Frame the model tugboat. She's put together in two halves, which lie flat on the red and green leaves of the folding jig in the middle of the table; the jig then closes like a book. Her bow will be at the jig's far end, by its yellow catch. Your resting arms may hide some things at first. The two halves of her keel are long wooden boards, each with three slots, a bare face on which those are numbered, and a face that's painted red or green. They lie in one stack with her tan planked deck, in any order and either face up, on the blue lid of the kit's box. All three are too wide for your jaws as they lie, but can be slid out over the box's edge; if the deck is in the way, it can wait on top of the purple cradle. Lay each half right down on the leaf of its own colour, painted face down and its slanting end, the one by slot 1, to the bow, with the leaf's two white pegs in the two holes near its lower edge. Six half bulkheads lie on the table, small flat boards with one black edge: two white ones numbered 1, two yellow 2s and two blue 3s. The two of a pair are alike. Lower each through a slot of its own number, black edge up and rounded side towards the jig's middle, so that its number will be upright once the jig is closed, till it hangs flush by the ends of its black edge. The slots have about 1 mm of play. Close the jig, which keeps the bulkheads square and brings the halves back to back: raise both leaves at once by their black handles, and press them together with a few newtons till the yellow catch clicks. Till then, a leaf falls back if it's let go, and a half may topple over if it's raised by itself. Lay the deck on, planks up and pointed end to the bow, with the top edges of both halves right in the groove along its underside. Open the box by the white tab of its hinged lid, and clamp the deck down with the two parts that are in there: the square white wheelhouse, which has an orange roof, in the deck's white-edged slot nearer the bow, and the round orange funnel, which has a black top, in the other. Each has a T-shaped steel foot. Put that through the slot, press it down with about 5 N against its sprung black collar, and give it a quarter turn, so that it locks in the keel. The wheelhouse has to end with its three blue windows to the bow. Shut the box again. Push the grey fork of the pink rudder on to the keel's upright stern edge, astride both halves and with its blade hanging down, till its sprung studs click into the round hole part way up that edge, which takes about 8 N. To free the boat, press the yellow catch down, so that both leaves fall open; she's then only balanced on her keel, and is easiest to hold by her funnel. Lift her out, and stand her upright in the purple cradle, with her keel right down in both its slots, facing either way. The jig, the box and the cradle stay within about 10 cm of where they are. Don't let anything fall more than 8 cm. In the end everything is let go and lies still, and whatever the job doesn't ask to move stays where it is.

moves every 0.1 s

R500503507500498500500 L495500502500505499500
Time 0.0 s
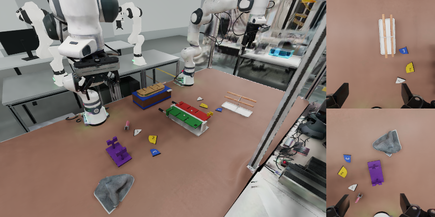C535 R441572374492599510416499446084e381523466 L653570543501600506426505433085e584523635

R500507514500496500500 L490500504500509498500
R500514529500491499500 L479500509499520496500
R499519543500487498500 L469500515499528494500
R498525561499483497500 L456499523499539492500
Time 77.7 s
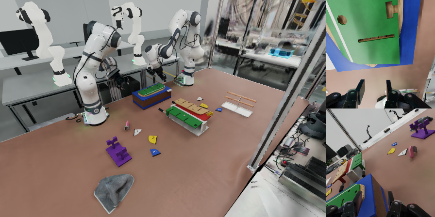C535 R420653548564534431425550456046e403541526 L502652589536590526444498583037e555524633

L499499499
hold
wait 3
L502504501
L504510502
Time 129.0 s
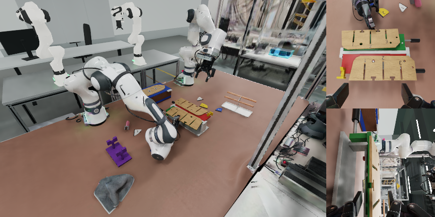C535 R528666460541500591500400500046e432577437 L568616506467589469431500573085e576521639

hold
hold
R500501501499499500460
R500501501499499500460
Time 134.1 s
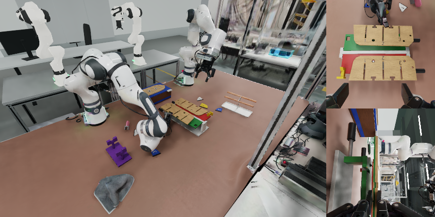C535 R515663470546500589498400501009e428564441 L568616506467589469431500573085e576521639

R502503499
R503502498
R503502498
R503502498
R503502498
R503502498
R503502498
R502502499
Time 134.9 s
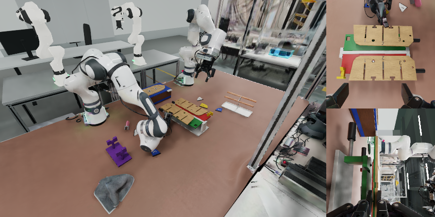C535 R516664470546500589498400501009e428564441 L568616506467589469431500573085e576521639

R501502499
hold
hold
hold
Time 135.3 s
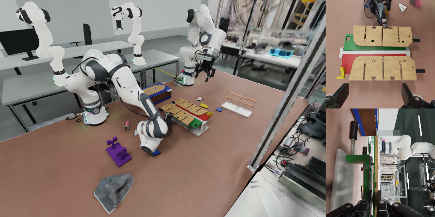C535 R516665469546500589498400501009e428565441 L568616506467589469431500573085e576521639

R499498501
R499497501
R499498501
R499498501
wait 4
R499502500498498502491
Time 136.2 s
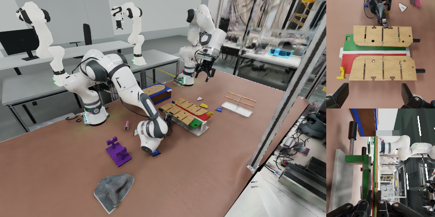C535 R516664470546499589498400500009e428565441 L568616506467589469431500573085e576521639

R498505499497497503491
R498505500497497503491
R497506500497497502491
R496506501497497502491
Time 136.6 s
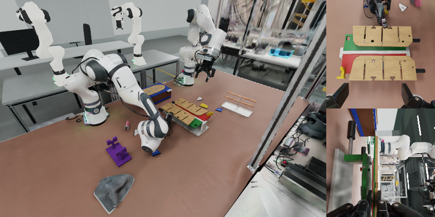C535 R517664469545500589499400500009e428565441 L568616506467589469431500573085e576521639

R496507501497497502491
R496507500497497502491
R496507500497497501491
R497506499497498501491
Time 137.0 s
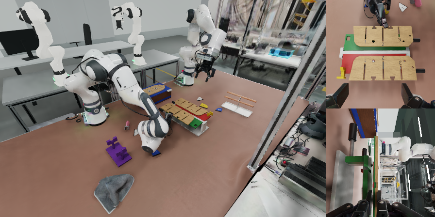C535 R516664470544501590500400501009e429565441 L568616506467589469431500573085e576521639

R498505499
R499504500
R500502500
hold
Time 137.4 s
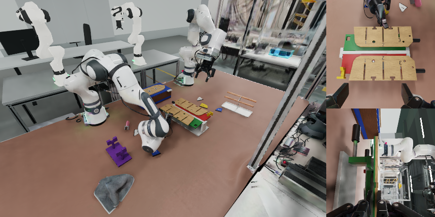C535 R516666470543503590501400503009e429565441 L568616506467589469431500573085e576521639

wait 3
R500501500
R500503500
R500505500
R500506500
R501507499
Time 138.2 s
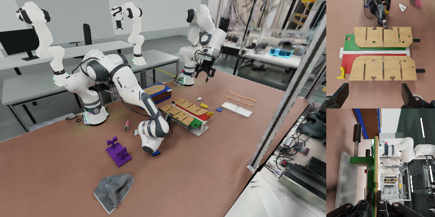C535 R516667470543503590501400503009e429566441 L568616506467589469431500573085e576521639

R501506499
R501505499
R500503500
hold
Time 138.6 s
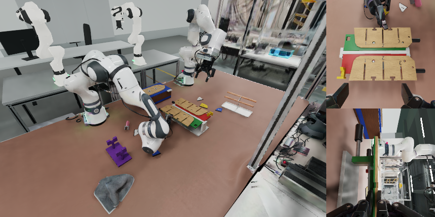C535 R516668469543503590501400503009e429567441 L568616506467589469431500573085e576521639

hold
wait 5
R500501500499500500537
R500501500499500500537
R500501500499500500536
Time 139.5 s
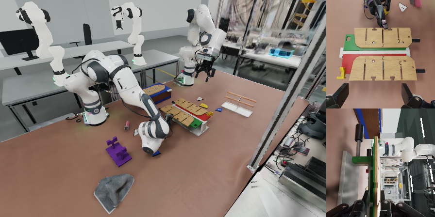C535 R516668469543503590501400503026e430567441 L568616506467589469431500573085e576521639

R500501500499500500525
R500501500499500500514
hold
hold
